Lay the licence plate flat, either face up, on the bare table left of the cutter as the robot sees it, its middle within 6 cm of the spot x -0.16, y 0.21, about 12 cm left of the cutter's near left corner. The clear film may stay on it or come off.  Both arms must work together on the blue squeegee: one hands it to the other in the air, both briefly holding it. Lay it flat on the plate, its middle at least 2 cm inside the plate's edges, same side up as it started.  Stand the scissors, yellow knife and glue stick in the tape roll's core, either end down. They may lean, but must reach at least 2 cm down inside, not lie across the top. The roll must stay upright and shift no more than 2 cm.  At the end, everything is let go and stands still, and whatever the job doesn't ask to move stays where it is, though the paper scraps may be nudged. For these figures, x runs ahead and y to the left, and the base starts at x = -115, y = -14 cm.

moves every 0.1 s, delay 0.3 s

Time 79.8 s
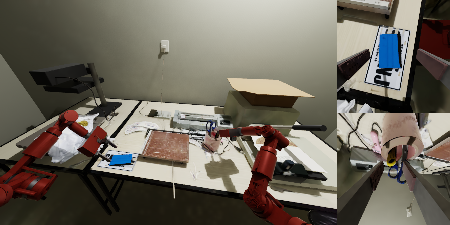C532 R587631394482570569403499476033e574613292 L413647366552585503506500400094e370598300 E500532

R504485488500477478500
R502495498507465471500
R501501499508463470500
R501501499507463469500
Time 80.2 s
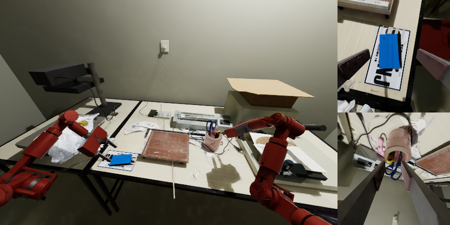C532 R589621386485577562414521453030e583611296 L413647366552585503506500400094e370598299 E500532

R501501500504479482500
R501500500501496497500
hold
hold
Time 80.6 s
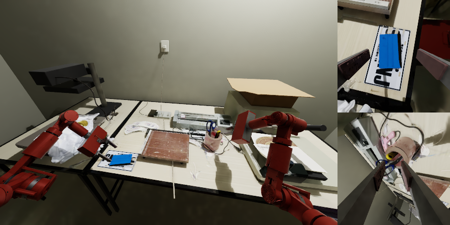C532 R589622386485577562459552425030e591613296 L413647366552585503506500400094e370598299 E500532

hold
R498502499499499499500e499500500
R490510496499496494500e496503497
R479519491498491488500e491508492
R469528486497486483500e487511489
R462534481496481479500e483513485
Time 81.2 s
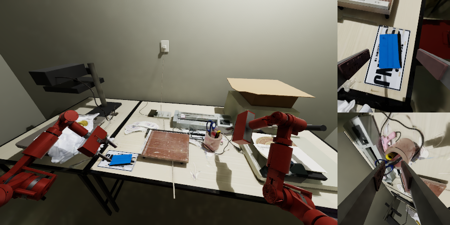C532 R588623385486578561463553424030e591614294 L413647366552585503506500400094e370598300 E500532

R455538475496478476500e480515481
R448539470497475474500e479517477
R445538466497471473500e479516475
R441536461498469473500e477516472
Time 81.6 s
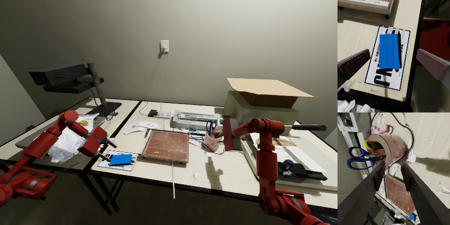C532 R572637378495584555501555416030e585620288 L413647366552585503506500400094e370598299 E500532

R439531457500468473500e477515470
R438526454501467474500e478513469
R439521452502467476500e479511469
R441514453503468478500e481509469
